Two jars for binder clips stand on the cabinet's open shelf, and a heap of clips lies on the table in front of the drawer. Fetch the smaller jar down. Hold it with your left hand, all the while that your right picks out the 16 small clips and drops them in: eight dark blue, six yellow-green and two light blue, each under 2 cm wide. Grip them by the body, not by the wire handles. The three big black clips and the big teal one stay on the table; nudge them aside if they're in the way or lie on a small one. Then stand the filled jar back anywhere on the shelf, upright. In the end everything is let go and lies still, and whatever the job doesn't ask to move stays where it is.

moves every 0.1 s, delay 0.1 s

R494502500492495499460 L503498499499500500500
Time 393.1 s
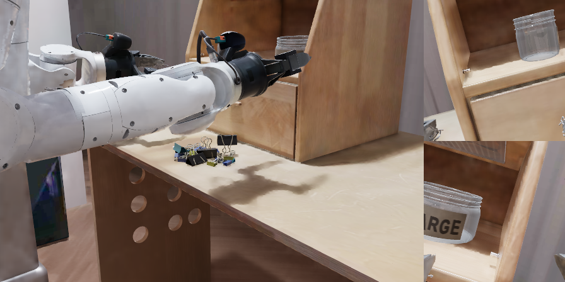C518 R537535475570489571566470431088e432537373 L475546532587507548546522414089e353534458

R488504501484490499460 L506496498498500501500
R481504500476484498460 L510491496496501501500
R476504500470479497472 L513489495495501500500
R476503500467477496485 L514487495495501500500
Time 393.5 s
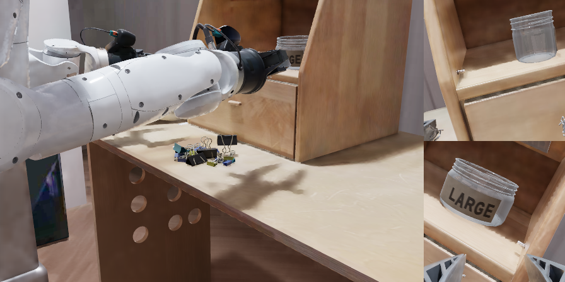C518 R529539476552516584578451461031e441533364 L478544531587511548545519413089e355535458

R477504501467477496495 L514488495495501501500
R479503503468478496500 L514487496495501500500
R479504504469478496500 L514488495495502500500
R480504506469477496500 L513489495495501501500
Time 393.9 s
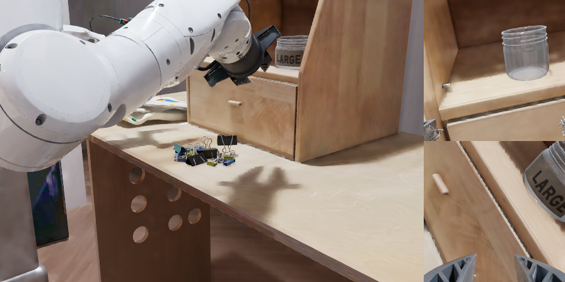C518 R519543476524556579581443516027e467524357 L483540529588516545544513411089e360537458

R482506506468477496500 L513488495495501501500
R484507506468477496500 L514487495495501500500
R484508507468477496500 L514487495495501500500
R485509508468477496500 L514488494495501501500
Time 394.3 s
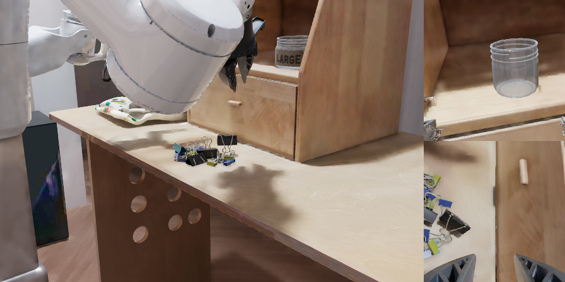C518 R510548476504588548565461565027e494510370 L489536528588522543543506410089e366539460

R484509509468477496500e552444567 L514488495495501501500
R487508508472480497500e546427558 L512489496496501500500
R495508501473483495500e533425557 L510491496496501500500
R502505500481488494500e516448544 L507494497
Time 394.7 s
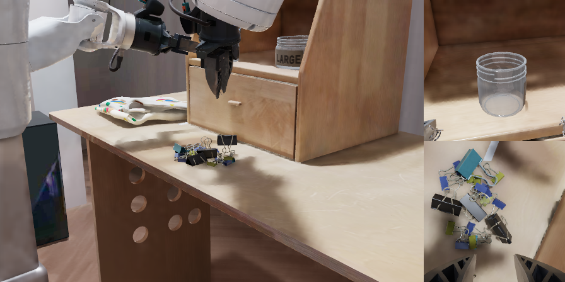C518 R502552479497599510541492591027e510494391 L493533526588526541542501409089e372540461

R505502500489493495500 L505494498
R502502500495497499500 L502497498
hold
hold
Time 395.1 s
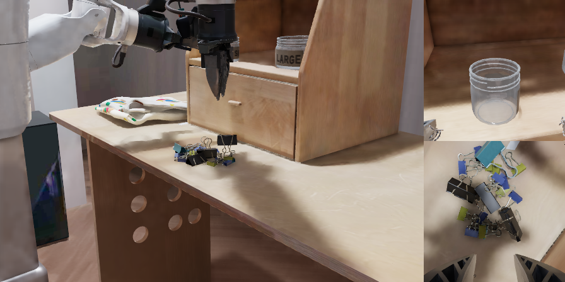C518 R503553479500600500535500594027e513483401 L494532526588526540541500409089e374540461

hold
hold
R499501500500493500500 L506501503499500500486
R499503501500486500500 L511503505499500500486
R498505502500477500500 L518505509500500500492
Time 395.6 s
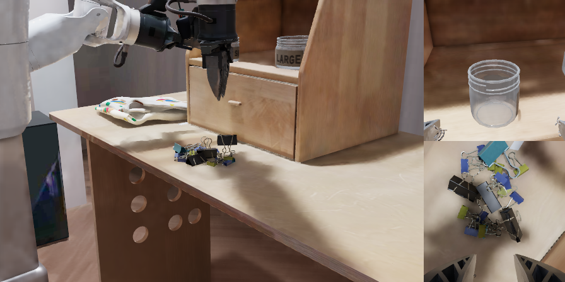C518 R503553480500600500525500597027e513482401 L497532526588526540541500409076e376540462

R497506502500471500500e502485502 L522507511
R497507502500470500500e503481503 L524507513
R501506501500470498500 L524508513
R499506502500470499500 L518506510
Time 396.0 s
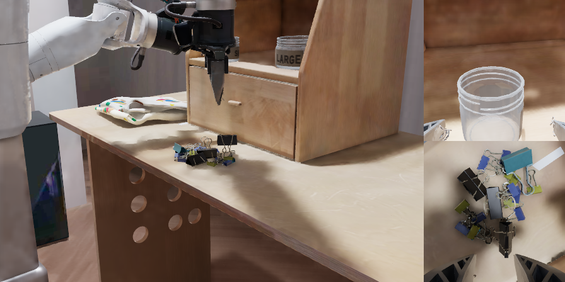C518 R502556480500600500480500598027e513478402 L506534531588526540541500409076e384541466

R498507502500470500500 L513505507
R498507503500470500500e501485506 L509504506
R498507503500470500500e501482507 L507503505
R501505500499475499500 L506502505
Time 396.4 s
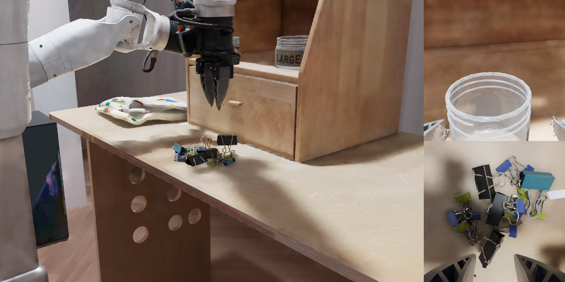C518 R500559482499600501438499579027e514476403 L510536533588526540541500409076e388540468

R501504500499479499500 L505501504
R499503502500486500500 L503501503
R499502502500492500500 L502501502
R500501500500496500500e500492502 L501501502
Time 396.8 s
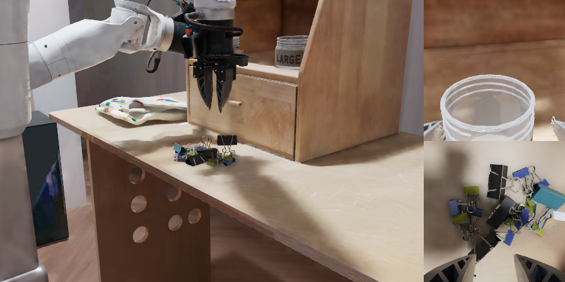C518 R500560482500600500423500563027e514473405 L512536533588526540541500409076e389540469

Re500492502
hold
hold
hold
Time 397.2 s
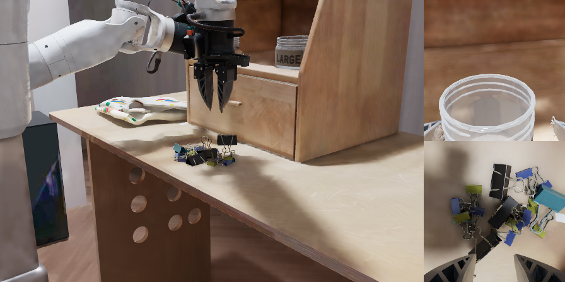C518 R500560482500600500422500562027e514472405 L512537534588526540541500409076e390540469

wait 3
L500500500500500500460
L500500500500500500460
L500500500500500500460
L500500500500500500460
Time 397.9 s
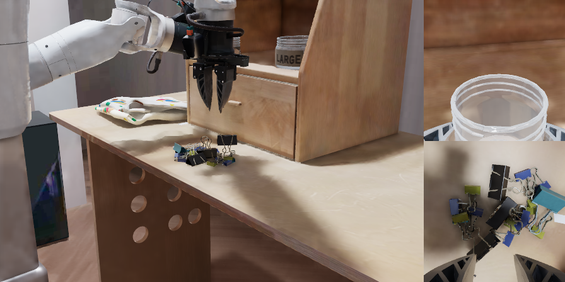C518 R500560482500600500422500562027e514472405 L512537534588526540541500409050e390540469

L500500500500500500460
L500500500500500500460
R499502497 L495495498500501500490
R499505494500501500500 L490490495
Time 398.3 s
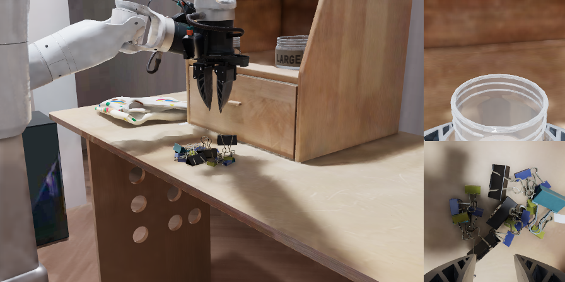C518 R500560482500600500422500562027e514472404 L512536533588526539541500409050e387540469

R500508489500502500500 L470492486500505500490
R499510486500502500500 L453496478500509500490
R498511485500502500500 L446502478501509500490
R497511485500502500500e501498490 L448503476501510500490
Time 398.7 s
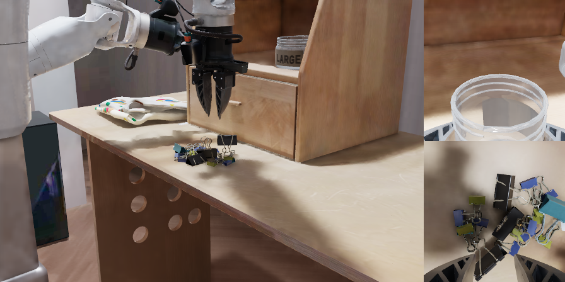C518 R499564477500600501424499564027e514473401 L496534526592526530531499405050e373540467

R498512485e501498491 L457520475501511501490
R500511485499502499500 L465533476501512500490
R499513487 L477549478500513501490
R498515489 L485556482500513502490
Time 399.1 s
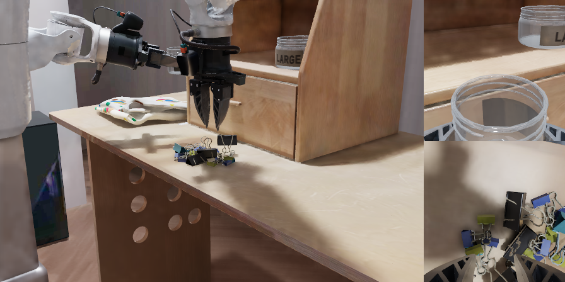C518 R498568472500600500425500566027e514474398 L482546516596524513514501401050e354536465

R499516491500501500500 L489559482499513502490
R500517493 L490559482499512502490
R500515495 L492551484499510502490
R500513497 L493542486500509501490
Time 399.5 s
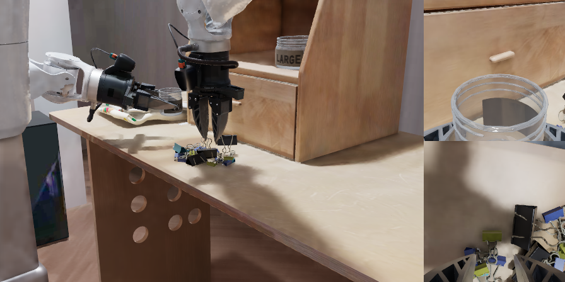C518 R498574470500600501426500567027e514476397 L478568509597526497497500400050e350534469

R501509498 L495528490500507501490
R501507499 L496520493499504501490
R501504499 L499508497
L499504498
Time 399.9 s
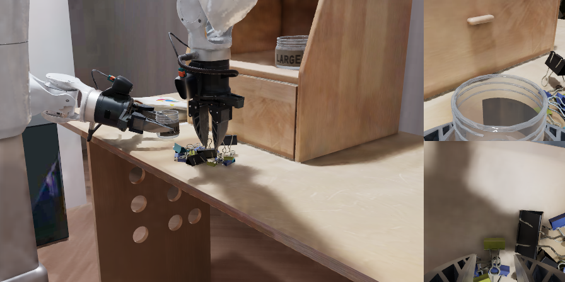C518 R498577470500600500426500567027e514478397 L476576506596526491491500400050e351535471

hold
L500501498
L500501498
hold
hold
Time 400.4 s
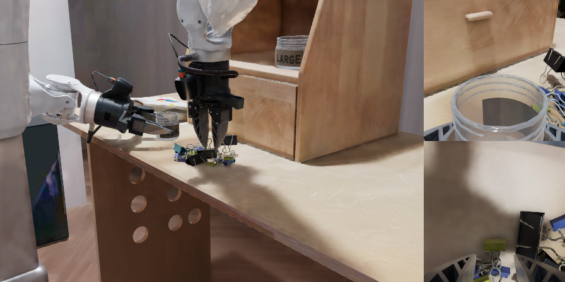C518 R498577469500600500426500567027e514478397 L477576506596526490490500400050e351535471

hold
R501503500
R500506501500501500500
R500506501
R500506501
R500507500
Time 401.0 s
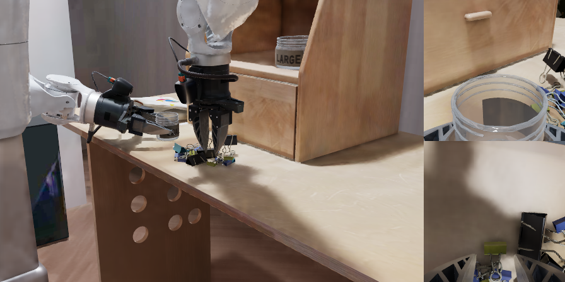C518 R498579470500600501426500568027e514479397 L477576506596526490490500400050e351535472

R499507500
R500506500
R500507501
R500506500
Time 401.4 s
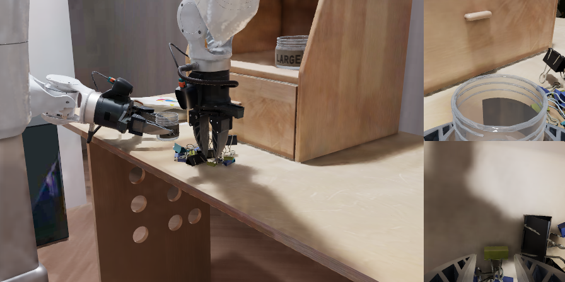C518 R498582470500600501426500568027e514480398 L477576506596526490490500400050e351535472

R500506500
R500507501
R500507500
R500504500
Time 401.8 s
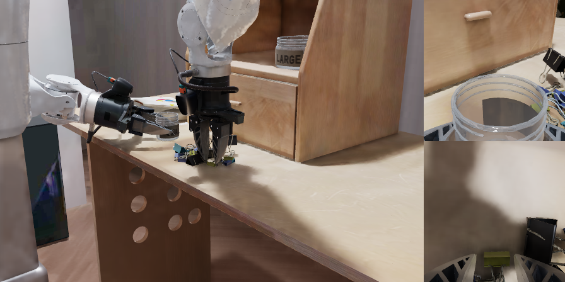C518 R498584470500600501426500568027e513481398 L477576506596526490490500400050e351535472

R500500500
hold
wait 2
R500500500500500500486
R500500500500500500486
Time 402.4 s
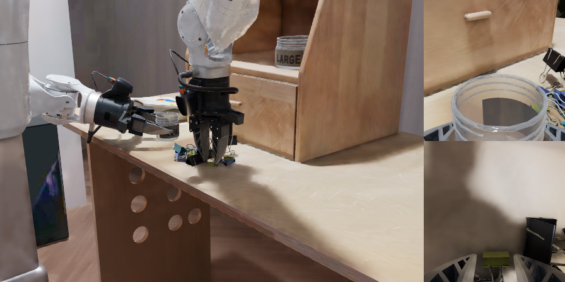C518 R498584470500600501426500568020e513481399 L477576506596526490490500400050e351535472

R500500500500500500492
R500500500500500500495
R500500500500500500495
R500500500500500500495
R499490498500500500505
R497480496
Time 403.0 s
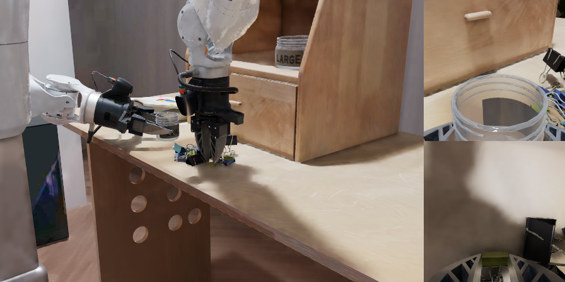C518 R498583469500600500426500568018e514480398 L477576506596526490490500400050e351535472

R497460501500499500500
R497445506501498500500
R488451525502495499500
R477466539502494499500
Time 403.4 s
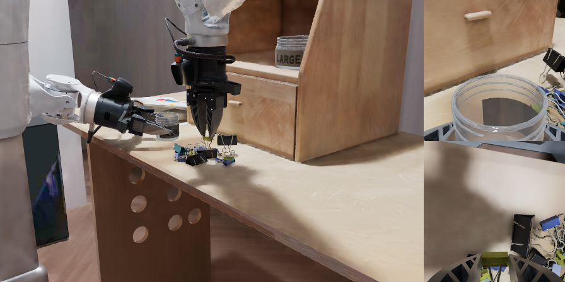C518 R495566471500600499425501566018e514474400 L477576506596526490490500400050e351535472

R468483548502494500500
R468493550501495500500
R466498550500495500500
R466499550501495500500
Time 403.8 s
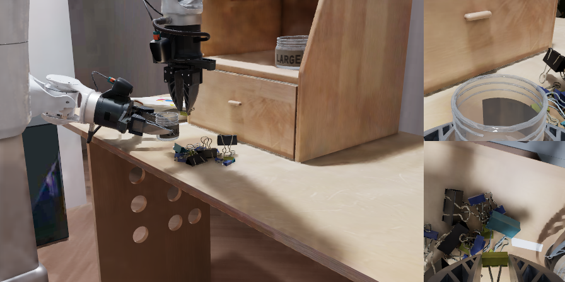C518 R481562490500600499419500559018e510473418 L477576506596526490490500400050e351535472

R472502541501496500500
R478504532500497500500
R489506517e489497519
R496507507e495494508
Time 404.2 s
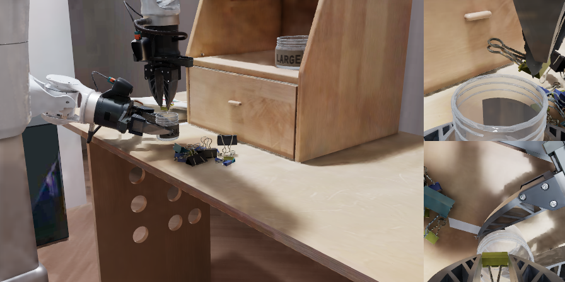C518 R471564503500600500417500555018e503474432 L477576506596526490490500400050e351535472

R502504501
hold
R500499502
R499499502
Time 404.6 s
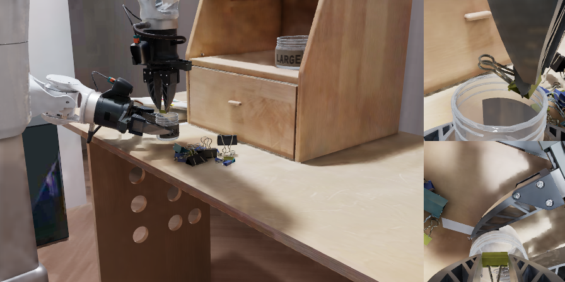C518 R472565503500600499417501556018e502473434 L477576506596526490490500400050e351535472

R499499502
hold
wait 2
R504498496501506500514
R507498492501512500509
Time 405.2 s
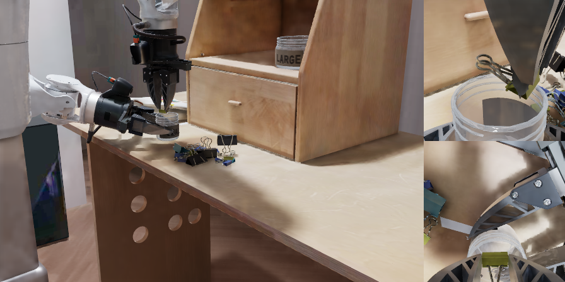C518 R472565503500600500419500558022e503473432 L477576506596526490490500400050e351535472

R512499486500521501500
R515499484500528501500
R518501480500529500500
R518503478500529500500e510496479
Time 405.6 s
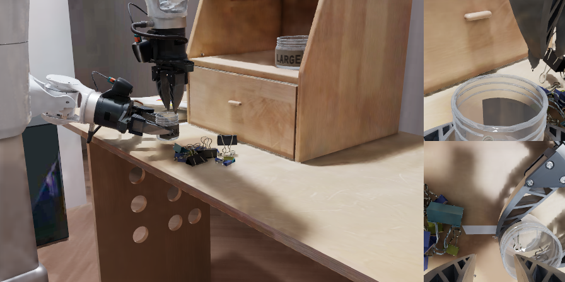C518 R479564498501600502446499584027e507473425 L477576506596526490490500400050e351535472

R521504475500529501500e511496476
R525505474500529500500
R525506473500529501500
R523506472500529501500
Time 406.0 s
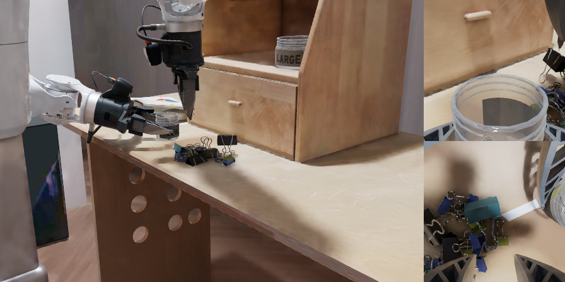C518 R489566488501600502487498599027e511473415 L477576506596526490490500400050e351535472

R524506473500530501500
R523506474500529501500
R523506473500529501500
R523507473500529501500
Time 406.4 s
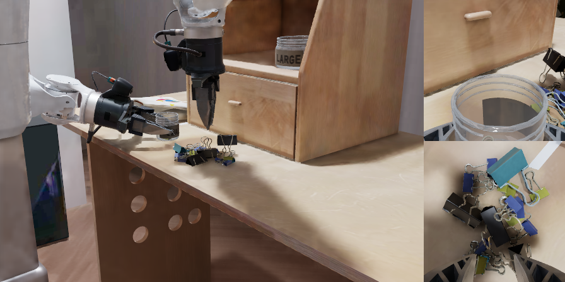C518 R500568477501600502531498595027e513476403 L477576506596526490490500400050e351535472

R518515479500523501500
R513523484500517501500
R505521490499509501500
R501516495499503501500
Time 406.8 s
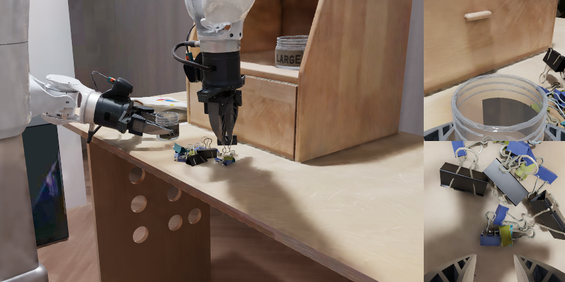C518 R506575470501600502554498584027e514479397 L477576506596526490490500400050e351535472

R499509499
R499504498
R498501499
R498501499
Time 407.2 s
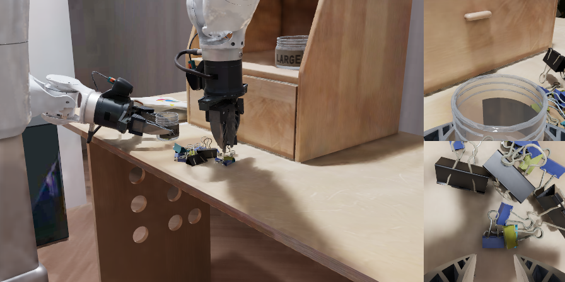C518 R506577470501600502554498584027e513481397 L477576506596526490490500400050e351535472

R498501499
R498501499
R499501499
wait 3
R499503500500501500500
R499506500500502500500
R500506500
R501506500
R501506501500501500500
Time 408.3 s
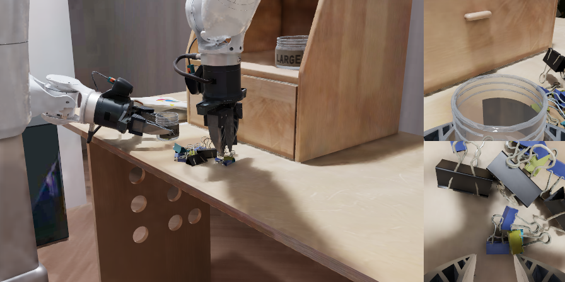C518 R505580470501600501556498583027e513482397 L477576506596526490490500400050e351535472

R501505501
R501505501
R501506500
R501506500
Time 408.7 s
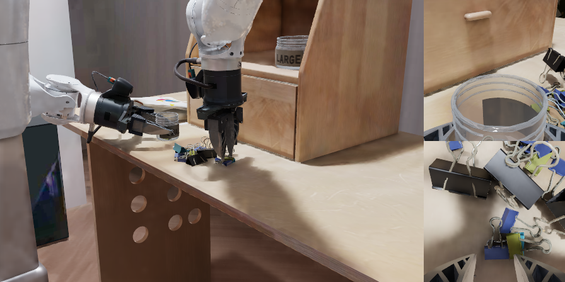C518 R505582470501600501556498583027e513483398 L477576506596526490490500400050e351535472

R501506500
R501507500
R500500500
R500500500
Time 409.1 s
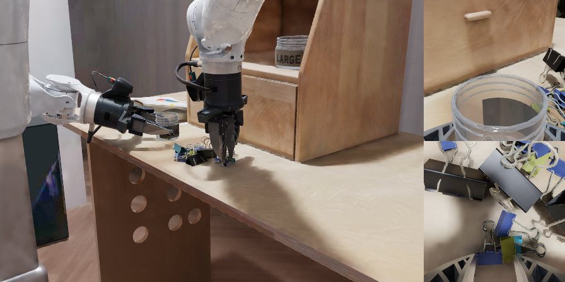C518 R506583471501600502556498583026e513484398 L477576506596526490490500400050e351535472

hold
hold
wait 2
R501490499501497500500
R501479499501494500500
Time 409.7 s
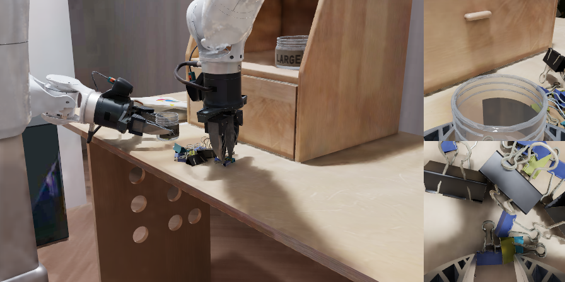C518 R505582470500600502555499584026e513483398 L477576506596526490490500400050e351535472

R503480502502482500500
R503488504503470500500
R503494501502468500500
R503496502502468500500
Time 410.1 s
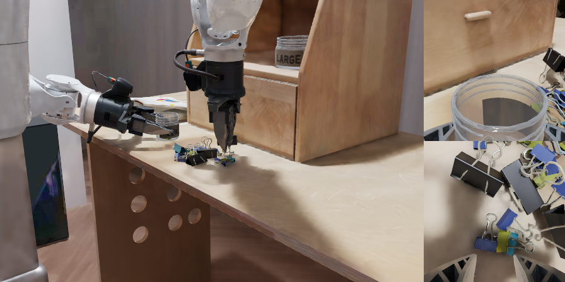C518 R506577471498600504520496598026e514478396 L477576506596526490490500400050e351535472

R504497502502468500500
R504498502503468500500
R504498502503468500500e500501495
R504499501502468500500e500502496
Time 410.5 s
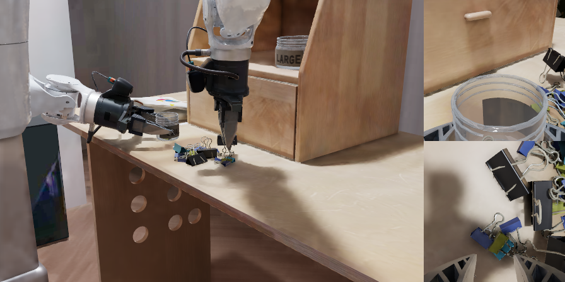C518 R507576472495600506471493595026e514476395 L477576506596526490490500400050e351535472

R503499503503469500500
R503499504503469500500
R503499503502468500500
R503500503502468500500
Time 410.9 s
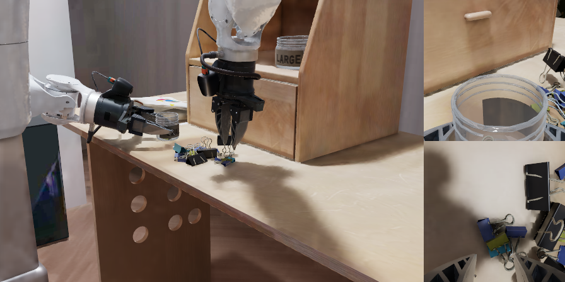C518 R507576473492599506429490570026e514476395 L477576506596526490490500400050e351535472

R502501502502473501500
R501501502502479501500
R500501503501486501500
R499502503501491501500
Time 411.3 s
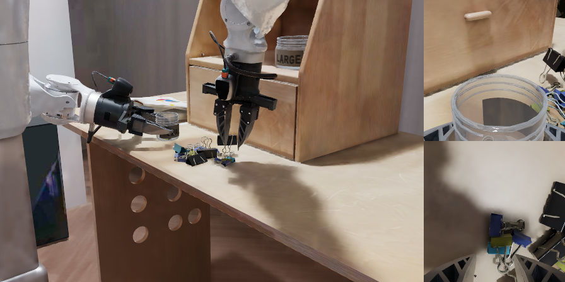C518 R508577473489599505411488543026e514477396 L477576506596526490490500400050e351535472

R499501503501496500500
Re501493503
R499499502e501492503
R501498501
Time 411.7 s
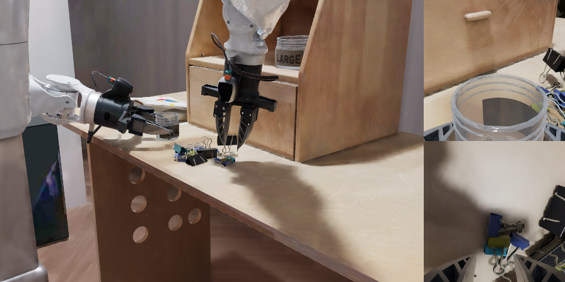C518 R508578474489599505409488540026e514477397 L477576506596526490490500400050e351535472

hold
R499498501
R499499500
hold
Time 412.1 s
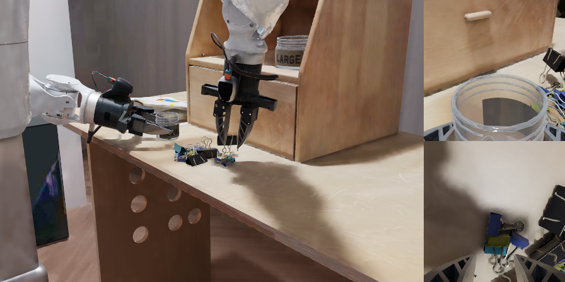C518 R508577474489599505409488540026e514476397 L477576506596526490490500400050e351535472

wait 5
R499503499500502500500
R498505498500504500500
R498505497500504500500
R498506497e500492505
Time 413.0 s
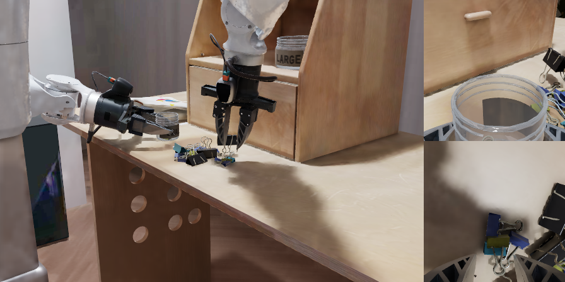C518 R507578474489599506411487544026e514475398 L477576506596526490490500400050e351535472

R498508498499501500500e500491507
R500506498
R500506500
R500507500
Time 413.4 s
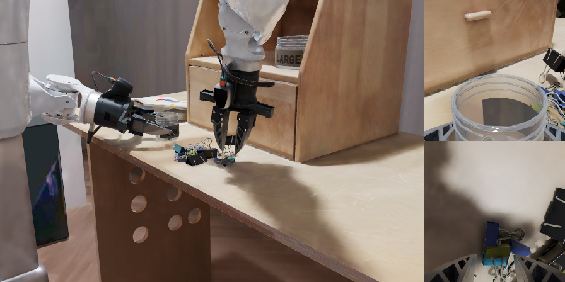C518 R507581473489599506412488545026e514474399 L477576506596526490490500400050e351535472

R499507500
R499507500e500494507
R499507500e500492509
R502505499
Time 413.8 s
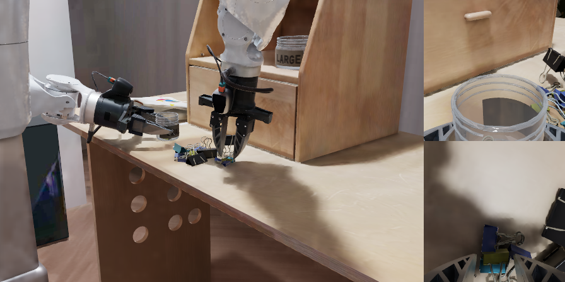C518 R506583473489599506411487545026e514474401 L477576506596526490490500400050e351535472

R501503500
hold
hold
hold
R500501500500500500486
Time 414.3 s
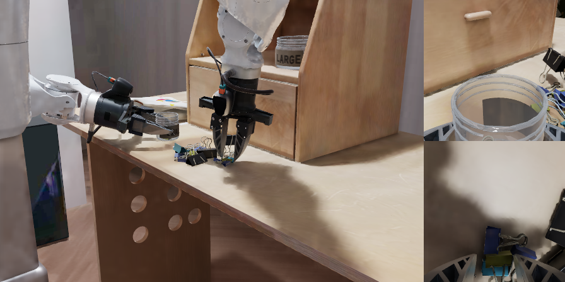C518 R506584473489599506412487545026e514473402 L477576506596526490490500400050e351535472

R500501500500500500486
R500501499500500500493
R500501499500500500495
R500501500500500500495
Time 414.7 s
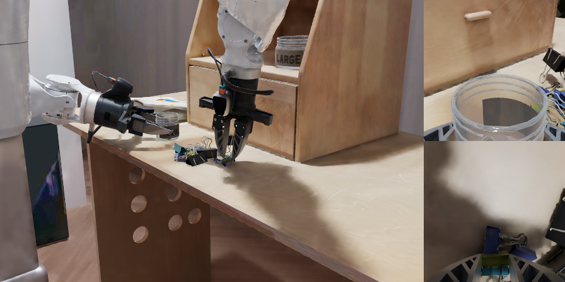C518 R506584473489599506412487545018e514473401 L477576506596526490490500400050e351535472

R500501499500500500495
R500492496500501500505
R500483494500502500500
R503464497500506499500
R504449499499510499500
